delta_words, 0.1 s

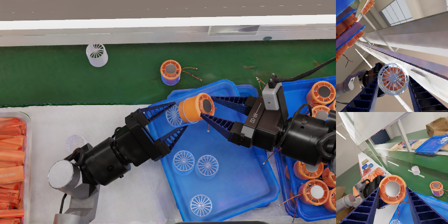R 87 822 247, -90 16 41, 44 46 77, 54. L 24 882 248, 82 -22 53, -55 -54 63, 54. Camera 1126, 0 96 28, 100 0 0

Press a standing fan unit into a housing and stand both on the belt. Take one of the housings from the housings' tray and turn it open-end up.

R left 5 down 6 near 1 tipaway 0 close 16 L right 0 close 15
